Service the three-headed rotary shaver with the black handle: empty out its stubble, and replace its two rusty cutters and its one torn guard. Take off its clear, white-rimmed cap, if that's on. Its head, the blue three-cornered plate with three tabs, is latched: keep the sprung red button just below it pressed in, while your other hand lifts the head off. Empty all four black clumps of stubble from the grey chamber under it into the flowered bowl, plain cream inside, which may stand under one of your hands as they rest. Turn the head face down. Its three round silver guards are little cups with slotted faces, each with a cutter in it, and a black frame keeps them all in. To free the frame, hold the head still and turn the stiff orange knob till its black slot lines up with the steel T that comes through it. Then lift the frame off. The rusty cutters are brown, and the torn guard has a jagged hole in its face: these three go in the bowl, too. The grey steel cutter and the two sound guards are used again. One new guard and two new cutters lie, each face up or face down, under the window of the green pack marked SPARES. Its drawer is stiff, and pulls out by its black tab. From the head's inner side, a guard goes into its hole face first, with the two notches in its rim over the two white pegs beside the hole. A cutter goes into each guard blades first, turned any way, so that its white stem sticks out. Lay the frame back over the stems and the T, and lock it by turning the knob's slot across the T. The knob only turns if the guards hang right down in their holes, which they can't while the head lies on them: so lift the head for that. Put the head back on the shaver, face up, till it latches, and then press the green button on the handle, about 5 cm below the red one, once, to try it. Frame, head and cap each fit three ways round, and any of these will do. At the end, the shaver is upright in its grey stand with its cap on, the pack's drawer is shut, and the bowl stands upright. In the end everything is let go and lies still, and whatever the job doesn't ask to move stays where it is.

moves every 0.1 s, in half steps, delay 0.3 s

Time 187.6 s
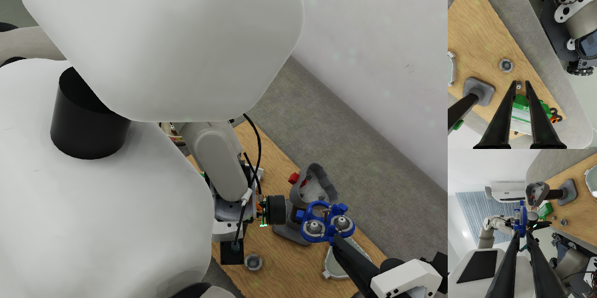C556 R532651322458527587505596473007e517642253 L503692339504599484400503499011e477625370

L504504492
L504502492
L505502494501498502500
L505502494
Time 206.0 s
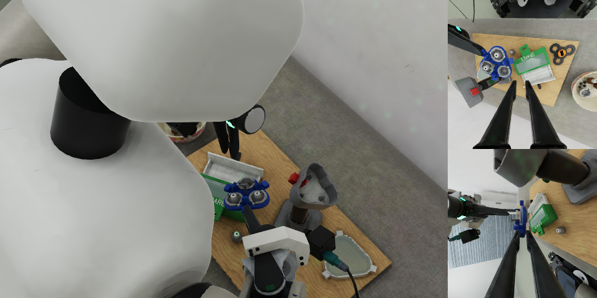C556 R506674344481531593516595472007e498653265 L502672367507593463434532568011e465605389

R517510474 L502508493504512499500
R517510476 L502508493504512499500
R516510476 L501508491504512499500
R514508477 L502508493504510499500
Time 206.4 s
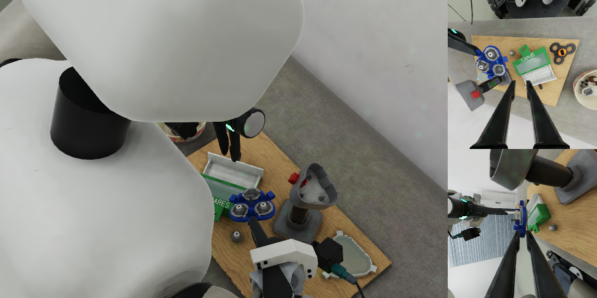C556 R509676339479531593516595472007e500652261 L502673366506593465439531573015e466605388

R516506478 L502510493504512499500
R520504477 L501510491504514501500
R522504476 L501512489506514500500
R522504476 L501512489506514498500
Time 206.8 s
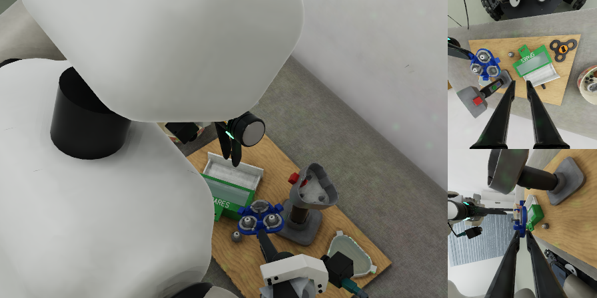C556 R511677335479531593516595472007e501651259 L502674364504594467444530578015e468606387

R516504484 L501508491504510499500
R516502484 L501508491504512499500
R519498481499502498494 L501512491506514498500
R523500480 L503512489506514498500
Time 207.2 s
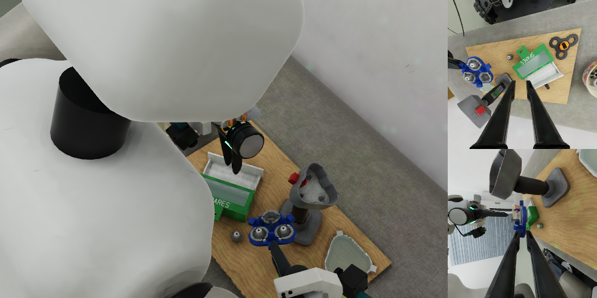C556 R515677331480531593516595472007e503650256 L503676362501595470452527584015e471606385

R521498481 L503512489506516498500
R516500484 L502508493504512499500
R508502491 L502512487506516500500e508516491
R503502497 L502518480510524499500e512518486
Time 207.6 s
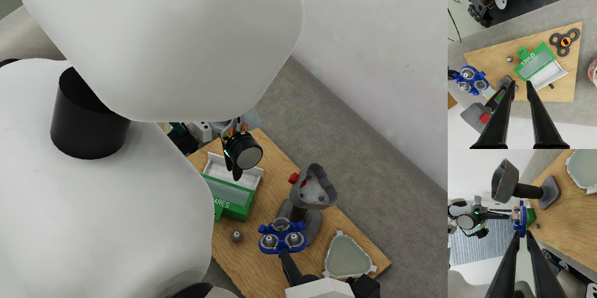C556 R519677328480531593516594472007e504649255 L503677360499596474461524589015e473607383

L502516480506518498500
L503514484506518498500
L502518480510524497500
L500516481508520498500
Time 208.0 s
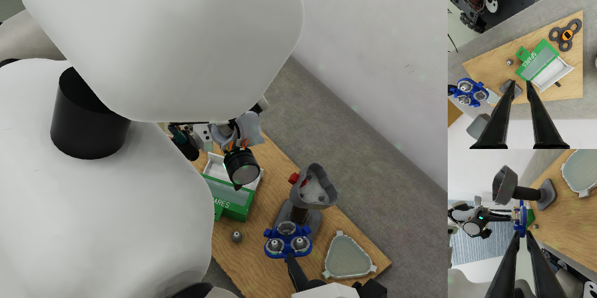C556 R520676326480531593517594472007e505648254 L504680357497598479474519594015e475610380

L501516483508518498500
L503518482508522498500
L500518481508522498500
L498512488504512499500
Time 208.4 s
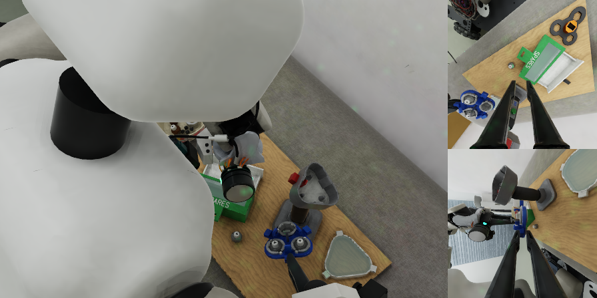C556 R521677326481532593517594471007e505648254 L504683353496599485488514598015e478611376

L499510490504508499500e497518497
L500514487506512498500e498522494
L499514484504512499500
L500512485504510499500
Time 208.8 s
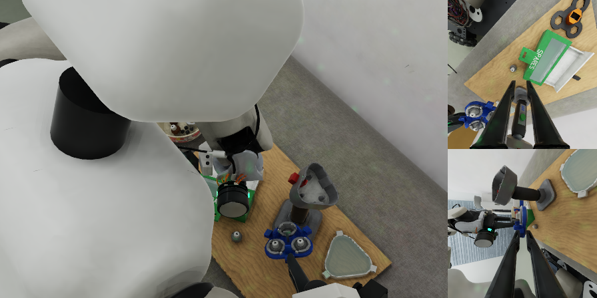C556 R521677326481532593517594471007e505648254 L504685350496599491500509600015e481613373

L499512490504510499500
L498510492502508499500
L498510492502506499500
L500510494502506499500
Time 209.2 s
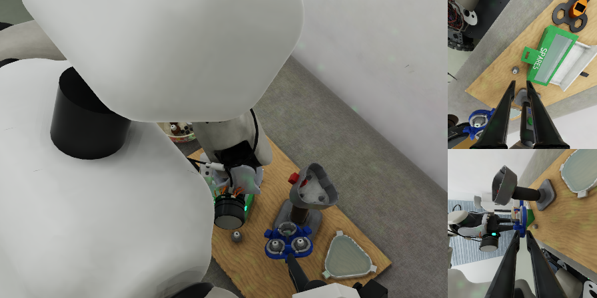C556 R521677326481532593517594471007e505648254 L504688348497600494508506599015e481616371

L500510494502506499500e494518500
L498508494502506499500e490520503
L498508492
L498508494501502497500
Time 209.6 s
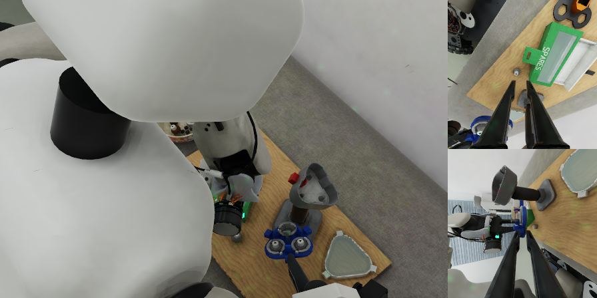C556 R521677326481532593517594471007e505648254 L504690346497600497514503599015e481617369

L498508494501504497500
L498506494
L498506494502504499500
L498506494
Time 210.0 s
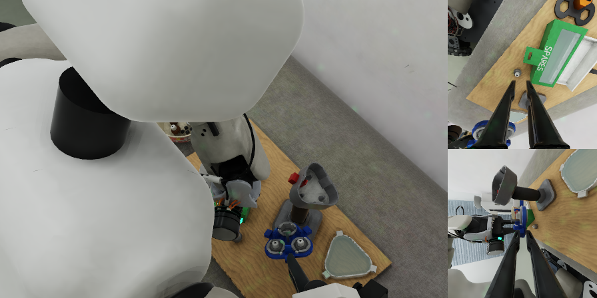C556 R521677326481532593517594471007e505648254 L504691346498600498516502599015e481620369

L499506496500504500500
L501506496
L499506496502504499500e494514500
L499506496e492514501
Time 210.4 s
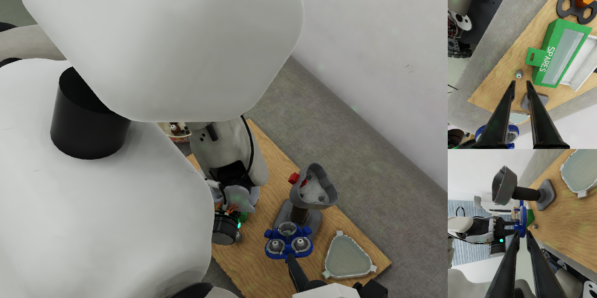C556 R521677326481532593517594471007e505648254 L504692345498600499518501598015e481621368

L498506494
L499506496500502500500
L498506494501504497500
L499506496
